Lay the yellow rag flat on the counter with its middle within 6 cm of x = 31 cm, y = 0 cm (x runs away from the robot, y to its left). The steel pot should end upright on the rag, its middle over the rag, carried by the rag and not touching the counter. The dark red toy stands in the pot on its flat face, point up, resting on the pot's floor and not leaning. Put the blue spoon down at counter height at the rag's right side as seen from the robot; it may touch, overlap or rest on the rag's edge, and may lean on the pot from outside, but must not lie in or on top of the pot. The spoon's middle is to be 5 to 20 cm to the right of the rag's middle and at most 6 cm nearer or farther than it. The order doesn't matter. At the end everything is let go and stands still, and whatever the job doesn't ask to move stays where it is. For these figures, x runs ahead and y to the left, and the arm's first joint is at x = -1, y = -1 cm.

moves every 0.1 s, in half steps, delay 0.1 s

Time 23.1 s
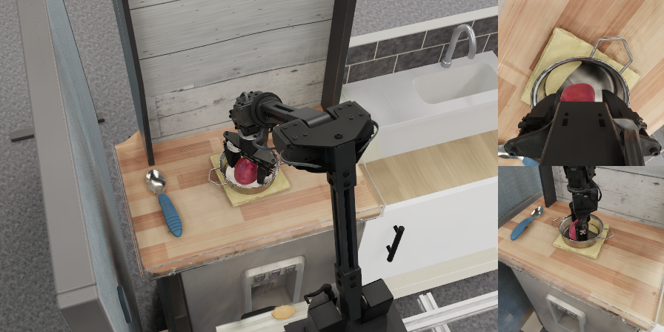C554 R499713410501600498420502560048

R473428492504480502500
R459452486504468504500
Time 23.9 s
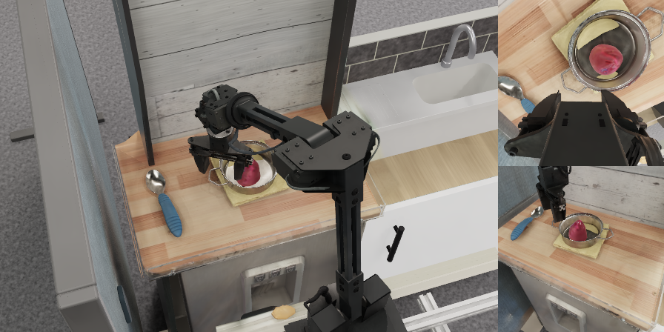C554 R485706402501600500401501515042

R448492475502458502500
R446490475500460502500
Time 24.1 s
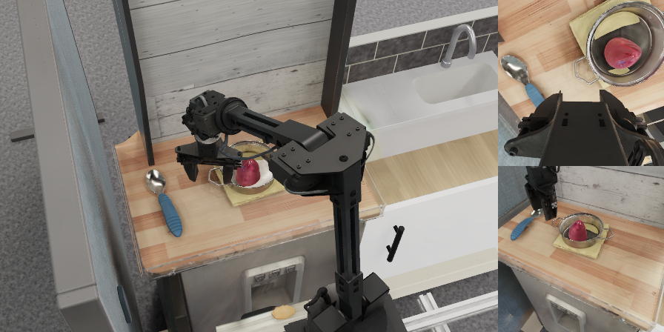C554 R481706400501600501400501505041

R448492473500460502500
R450496473500458502500
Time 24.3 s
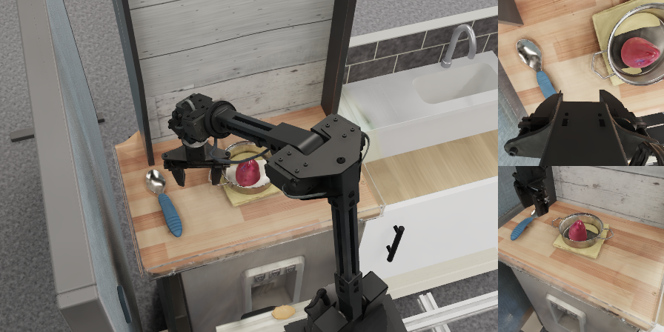C554 R476705398500600502400500491041

R452498471500458500500
R456506475500462500495
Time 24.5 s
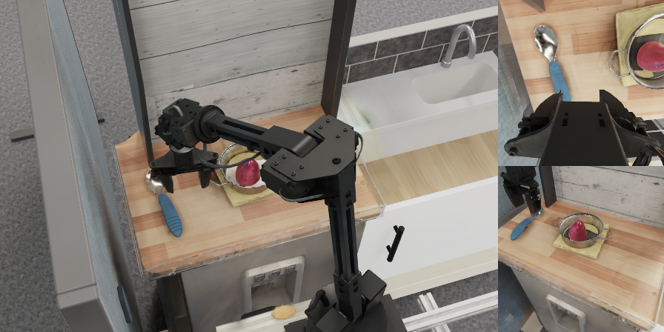C554 R472705395500600502403501476041

R463514478498468500495
R477512489498482500500
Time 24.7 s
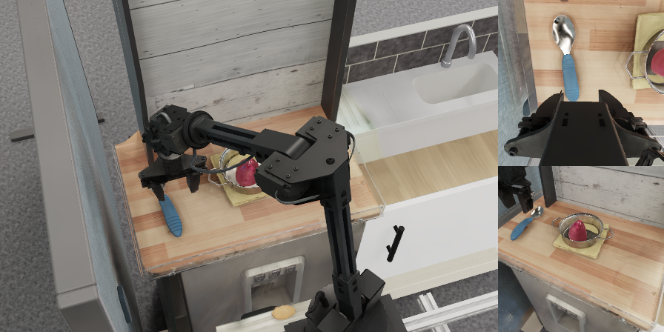C554 R469706392501600501406502465037

R488514495500492502500
R492516500
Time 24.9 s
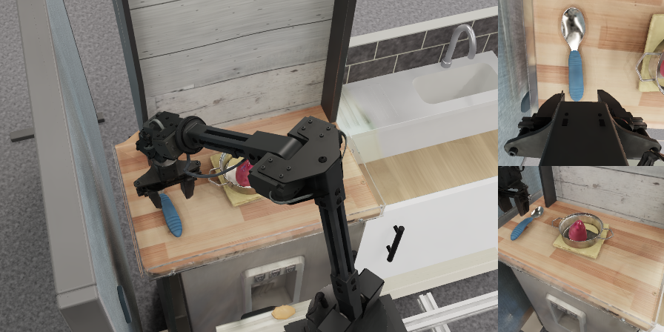C554 R468708392501600501407502463037

R494520500
R494518498
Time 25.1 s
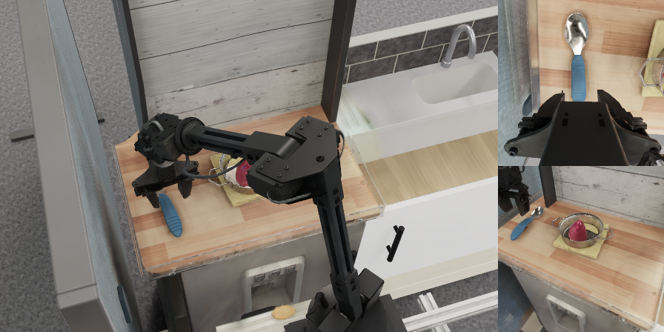C554 R467709393500600503407501462037

R496516498
R496514496
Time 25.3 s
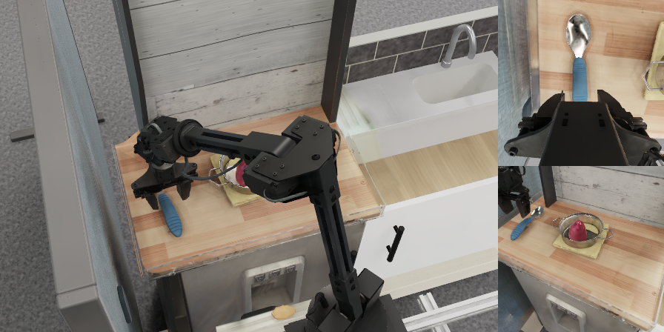C554 R466710393499600503407501462037

R498516496
R498516496
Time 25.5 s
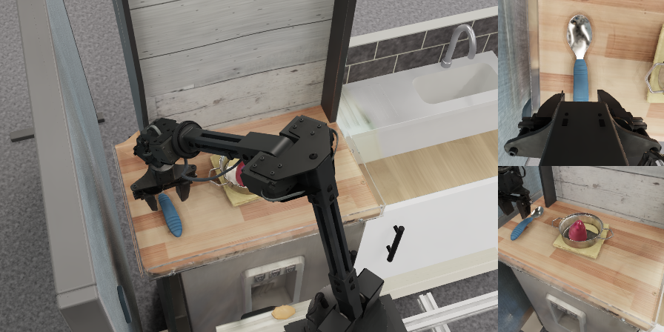C554 R466712393499600503408501462037

R500512496
R500506498
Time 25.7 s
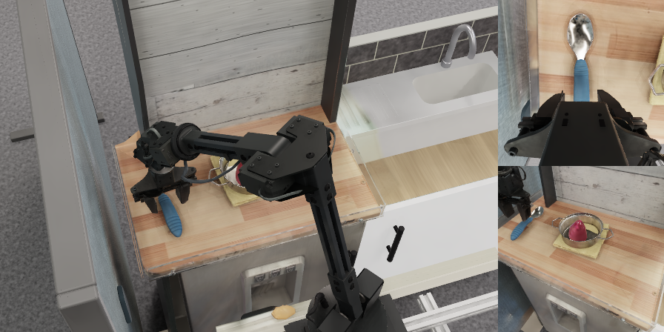C554 R466713393499600503408501462037

hold
hold
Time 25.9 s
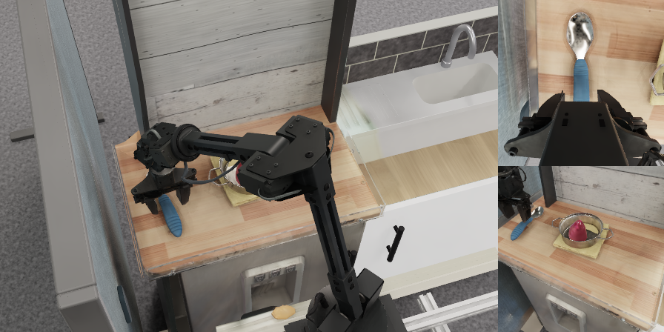C554 R466713393500600503408501462037

hold
hold
hold
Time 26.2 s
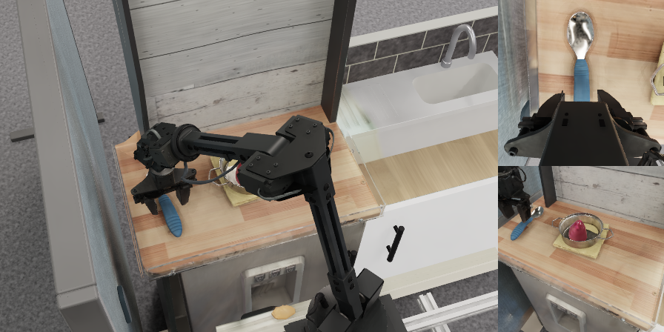C554 R466713393499600503408500462037

hold
R504518504
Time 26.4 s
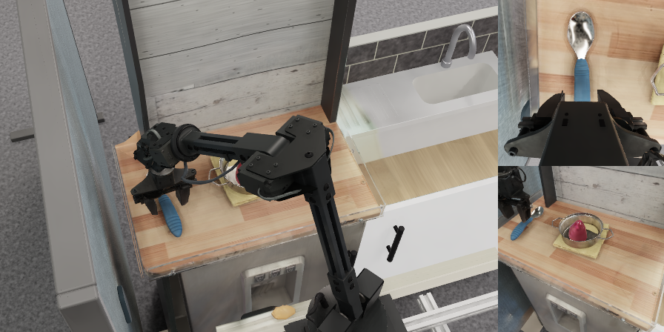C554 R466713393499600502408500462037

R506536506498498500500
R506542504
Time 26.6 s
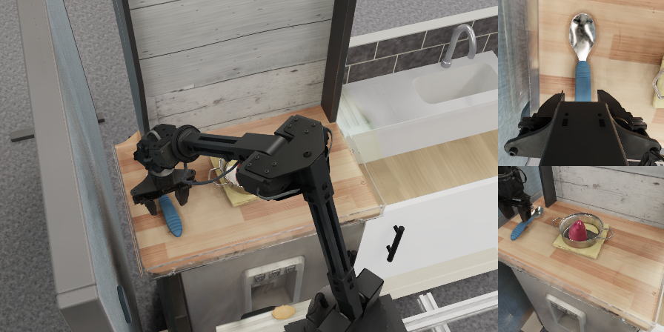C554 R466716393498600503408500460037

R506540502
R502530502
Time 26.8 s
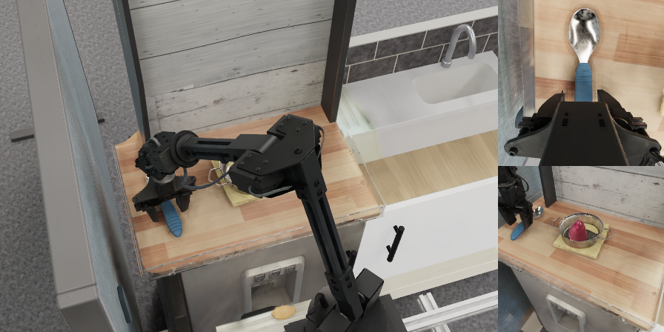C554 R466721393499600502409500460037

R502524500
R502512500500500500472
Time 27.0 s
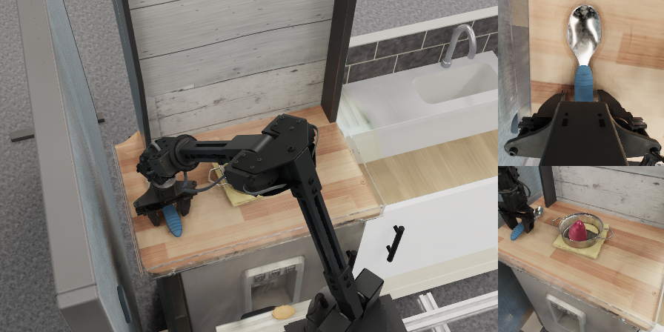C554 R466722393499600502409500460031

R502506502500500500472
R502506502500500498483
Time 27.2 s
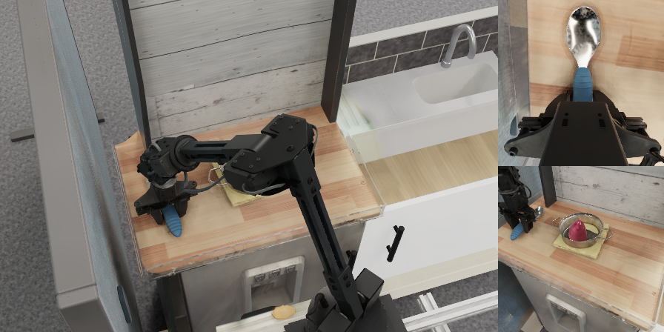C554 R466722393498600502409499460022

R502504500500500498487
R504504500500500498487
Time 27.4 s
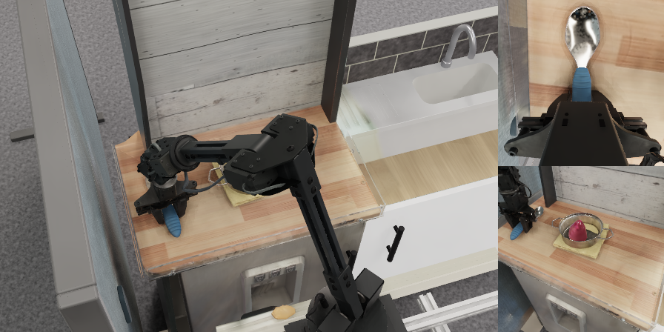C554 R466722393498600502409499460022

R504504500500500498487
R502478500
R502450500
R502422500
R496402504
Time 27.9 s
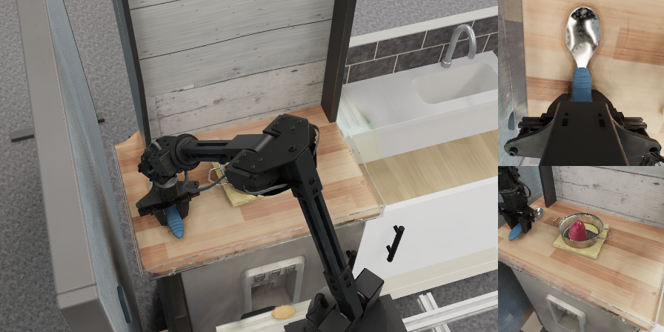C554 R468716391503600498409502459022

R494428506504500506490
R490462509504500508490
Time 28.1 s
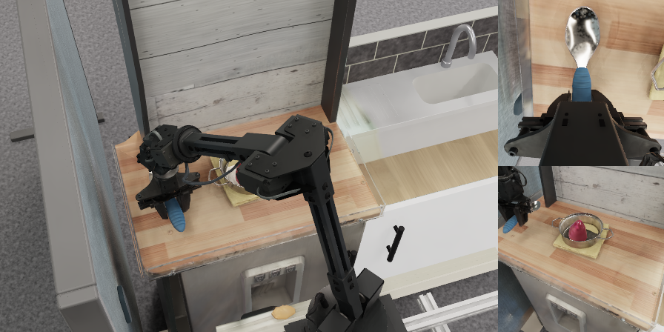C554 R468711391501600499409501459022

R494482506
R496486504
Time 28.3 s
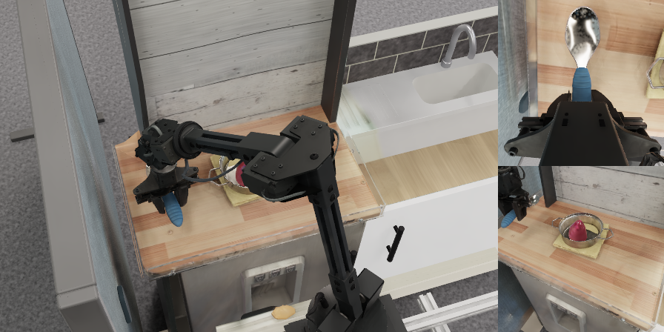C554 R467711391501600499409501459022

R496486504
R496486506
R496488504
R496492502
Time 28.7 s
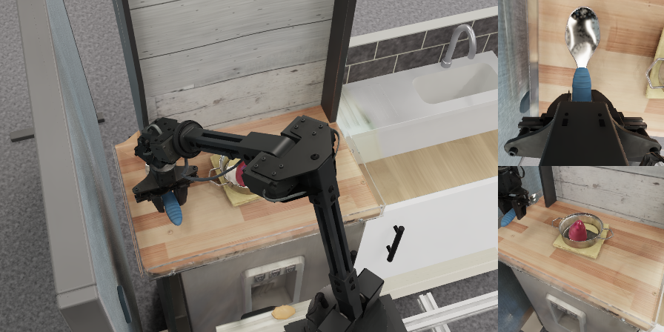C554 R467710392500600500409500459022

R498496500
hold
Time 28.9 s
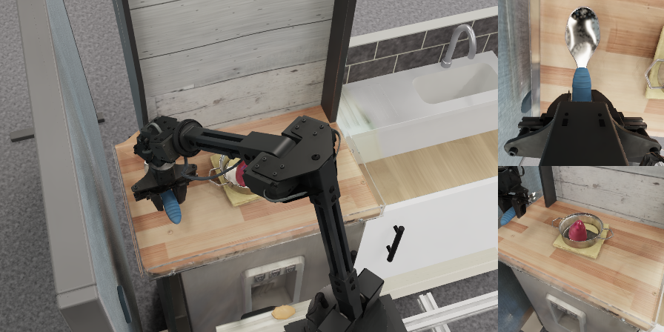C554 R467710392500600500409500459022

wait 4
R514478503
R524456507
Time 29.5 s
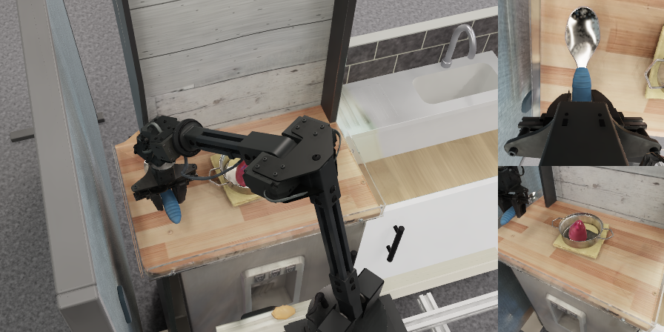C554 R467709391501600499409501459022

R547466517
R566488526
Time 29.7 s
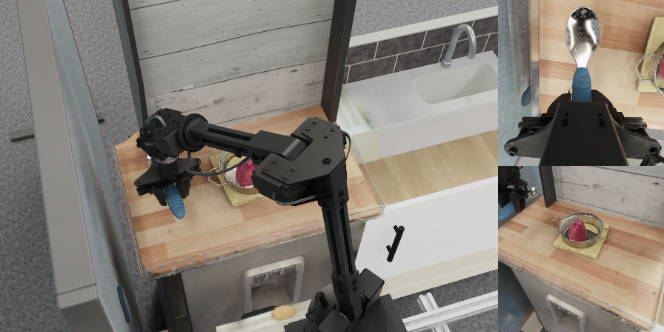C554 R470703393499600501410500457023

R578500527
R555504517
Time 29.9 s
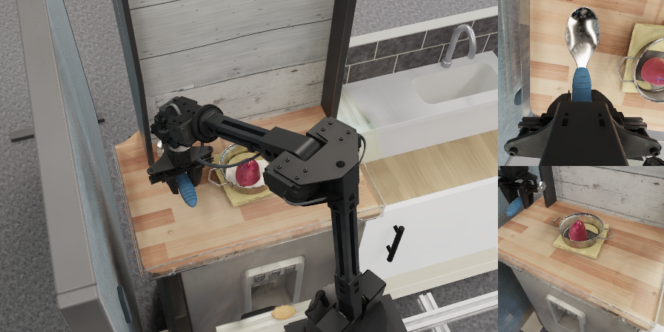C554 R477703396500600501410500457023

R553504515
R565504518
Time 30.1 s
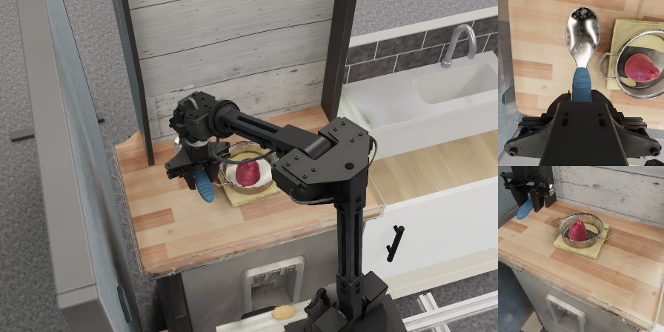C554 R483703397500600501410500457023

R580504523
R553504517502506500490
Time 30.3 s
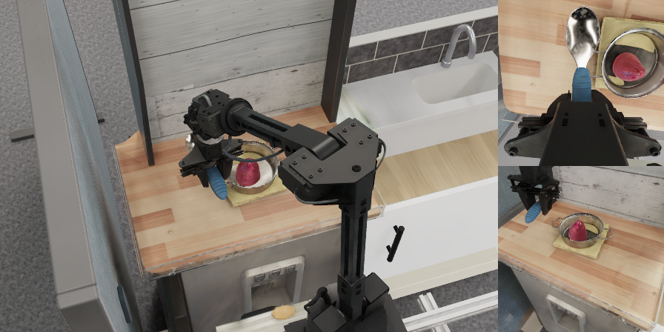C554 R488703399500600501410501457023

R553504515500506500490
R565504516
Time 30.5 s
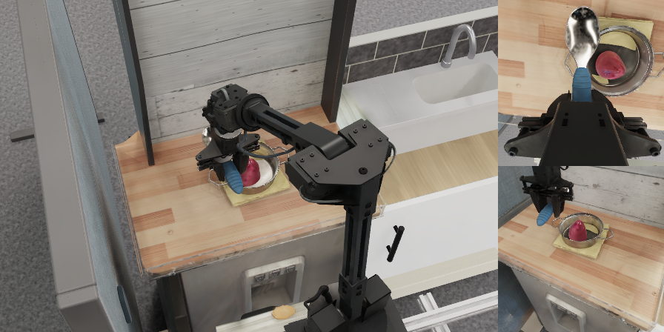C554 R492703401500600501410501457023

R579504521
R555504513500506500490
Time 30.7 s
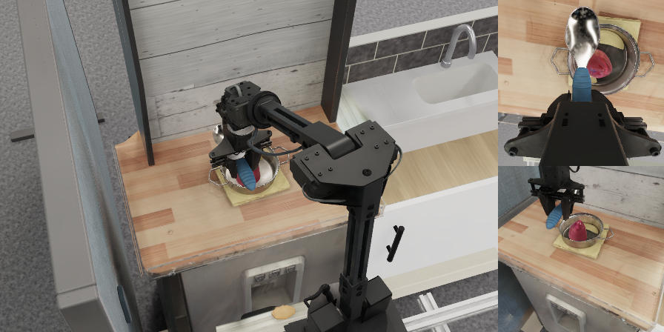C554 R501702403501600501409501458023

R555504513500506500490
R565506518
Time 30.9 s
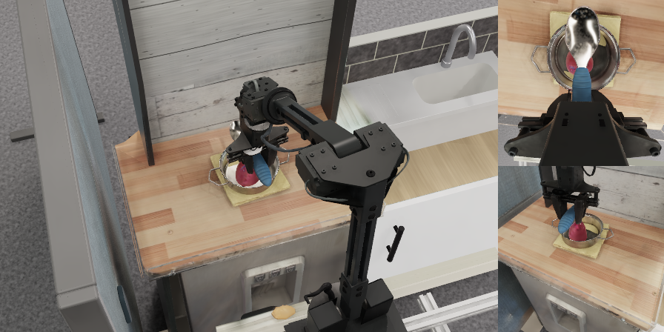C554 R505702405501600501410501457023

R577506519
R553504513500506500490
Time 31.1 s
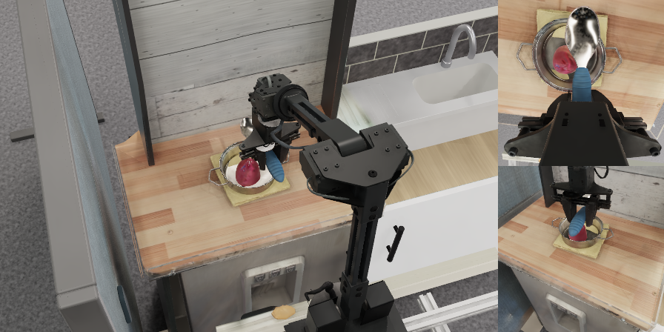C554 R512702407501600502409502458023

R553508511
R565512514
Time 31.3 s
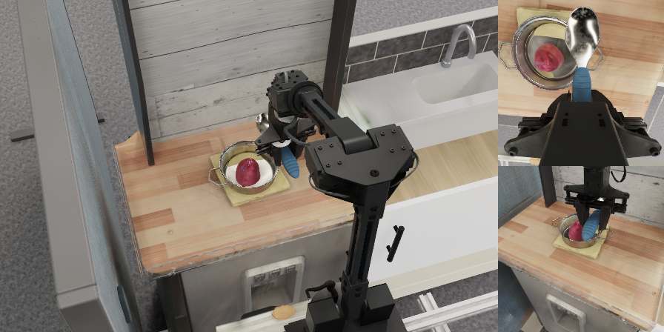C554 R516702408501600502410502457022

R575512520
R559534516498506500490
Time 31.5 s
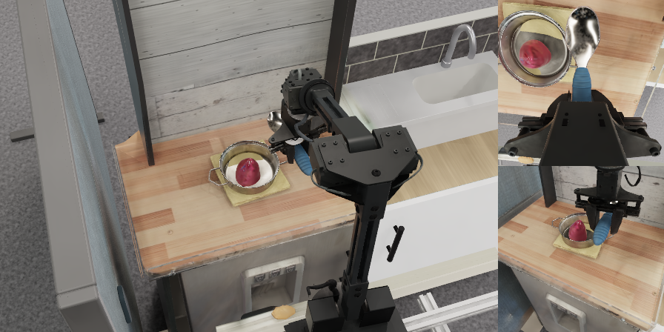C554 R522703409501600502410502457022

R539558508498506500490
R520546501
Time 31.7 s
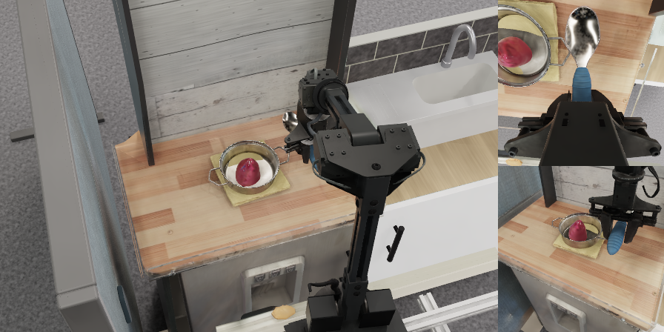C554 R526707412502600503409503459022

R508542498
R502548494
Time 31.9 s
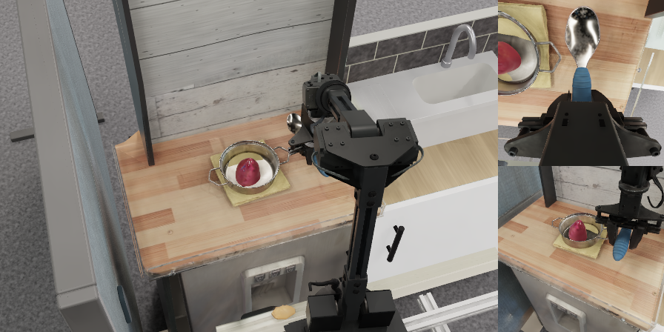C554 R526710413502600504409503459022

R502550492
R504542492
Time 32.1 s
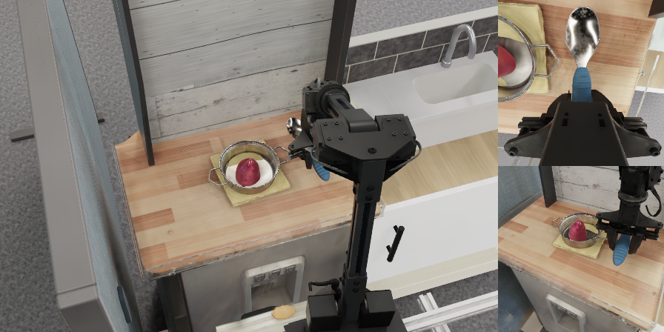C554 R526714412502600504409503459022

R502534492
R502528492
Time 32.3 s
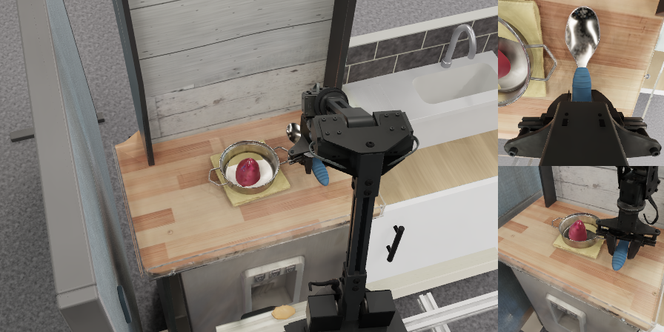C554 R526716413501600504409503459022

R502526492
R502526494
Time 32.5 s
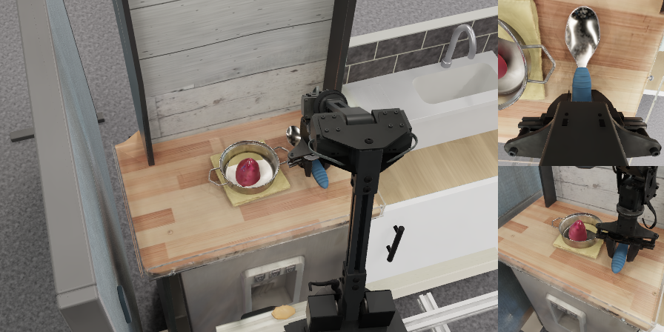C554 R526717412501600504409503459022

R502526494
R502526492
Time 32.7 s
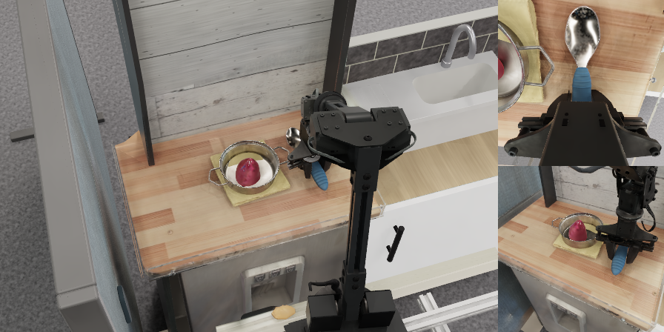C554 R526719413501600504409503459022

R502522492
R502514492496500502514
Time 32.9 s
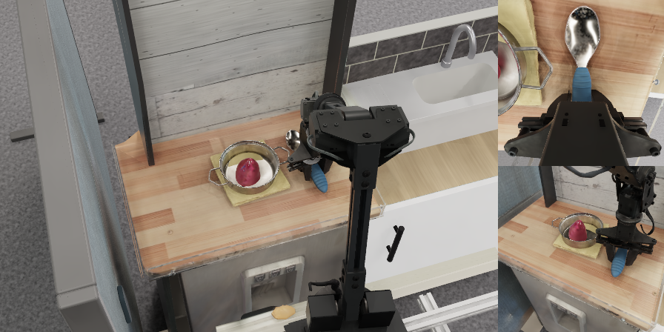C554 R526720413501600503409503459022

R502510492496500502512
R502510492496502500509
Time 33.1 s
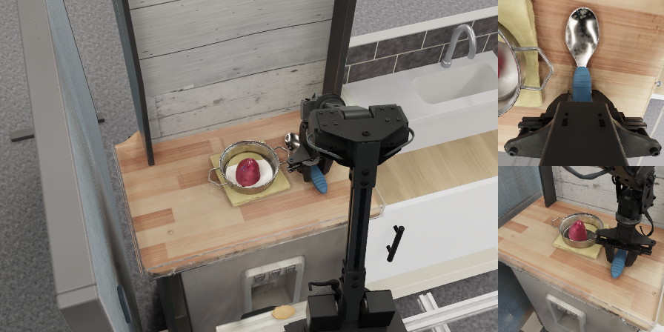C554 R526721413501600503409502458033

R502508492
R504508492
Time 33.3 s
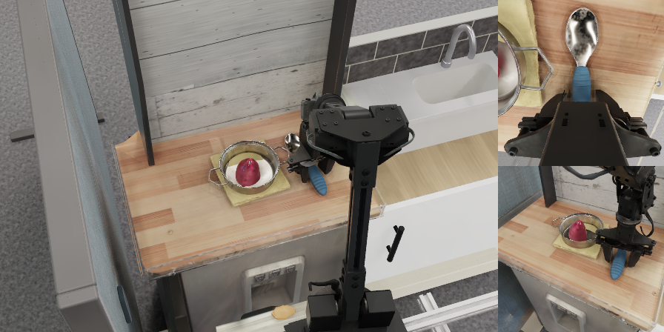C554 R526721412501600503409502458033

R502506494
R502504496
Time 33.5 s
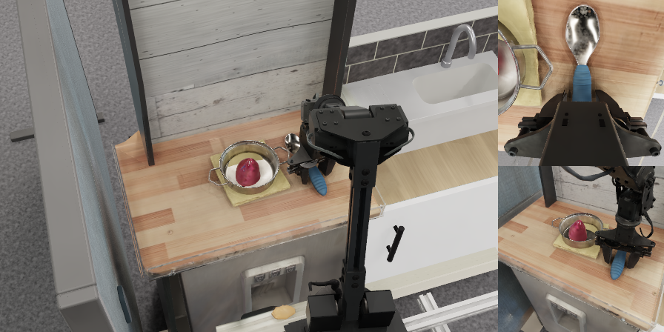C554 R526721412501600502409502459033

R500502498
hold
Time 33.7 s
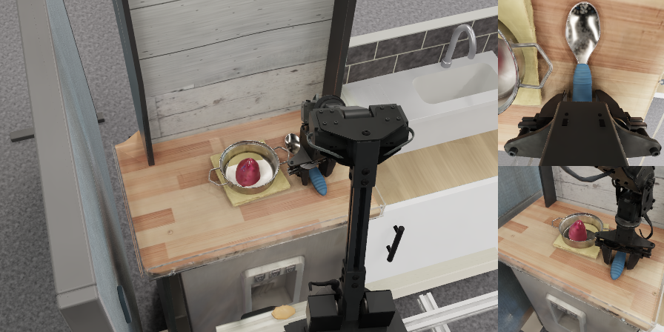C554 R526722412501600502409501459033

hold
R500474500500500500507
R500448500500500500507
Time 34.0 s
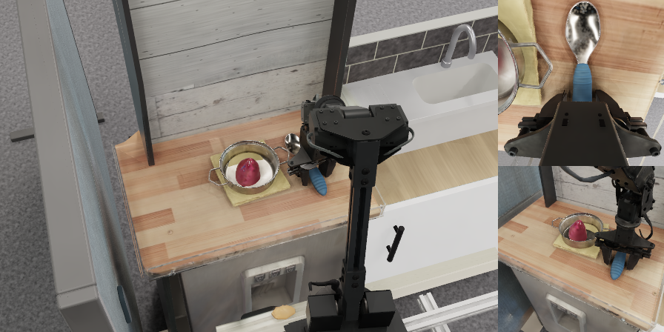C554 R526722411501600501409501459035

R500416502502500500514
R500390506506500500511
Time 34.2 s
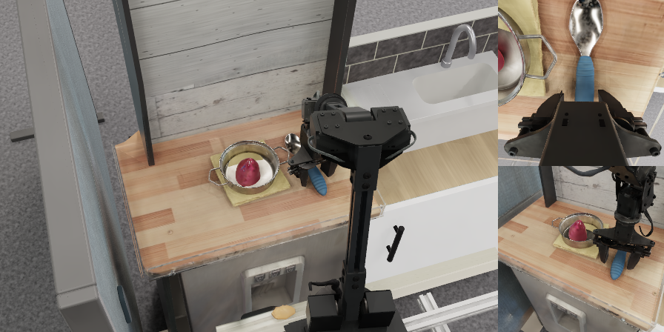C554 R526716409500600497409499458043

R501422510506500500506
R501464512506500500500
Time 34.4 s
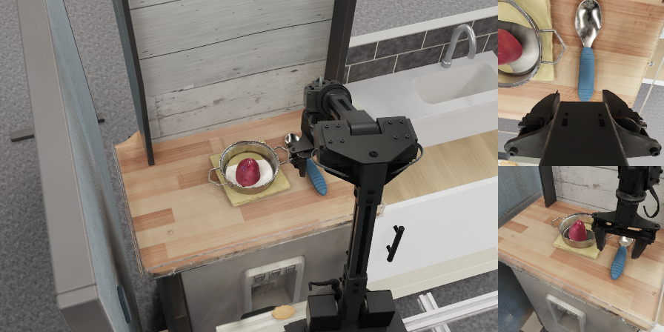C554 R526706410500600500409500458049

R500490506
R502492506
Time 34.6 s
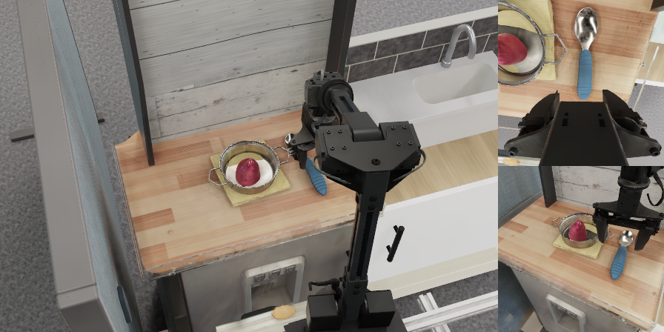C554 R526706410500600500409500458049

R502494504
R502492504
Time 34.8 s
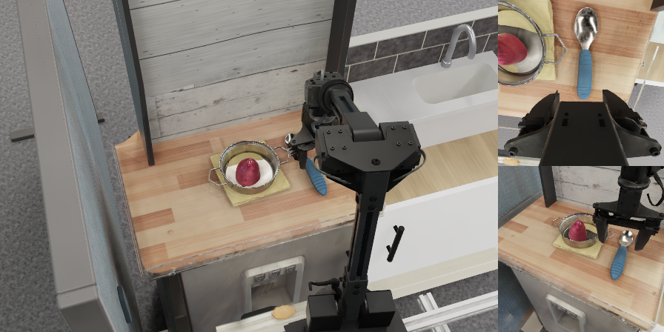C554 R526706410500600500409500458049

R500496504
hold
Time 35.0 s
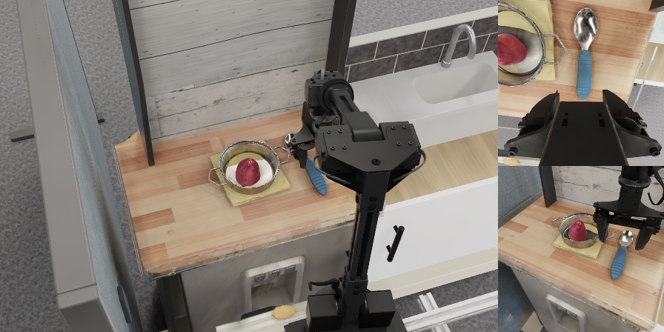C554 R526706410500600500409500458049

hold
hold
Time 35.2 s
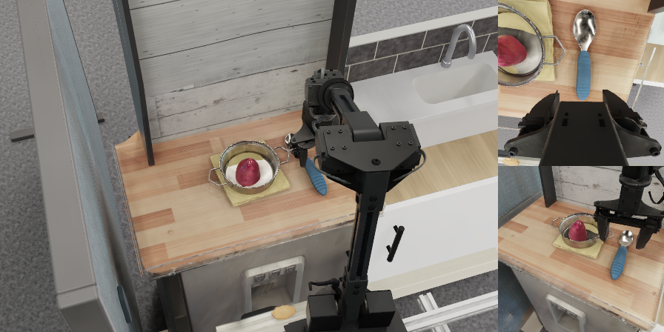C554 R526706410500600500409500458049

hold
hold
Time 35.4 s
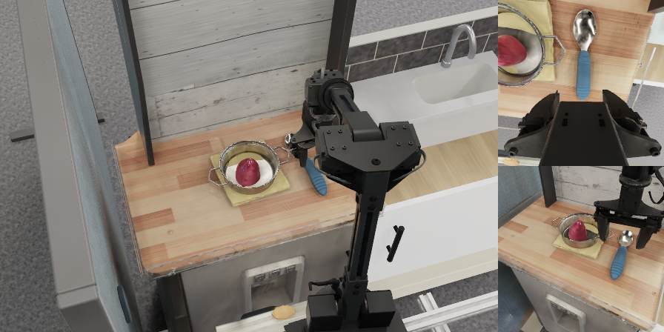C554 R526705411500600500409500458049

hold
hold
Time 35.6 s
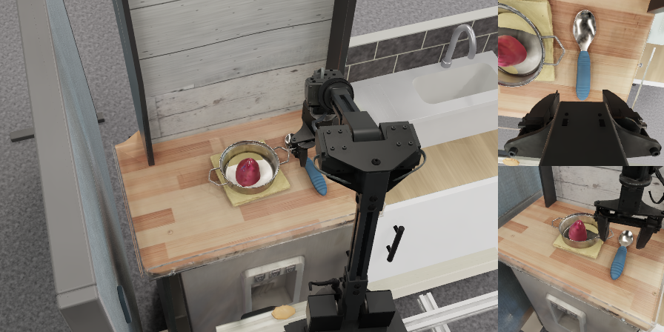C554 R526705411500600500409500458049

hold
hold
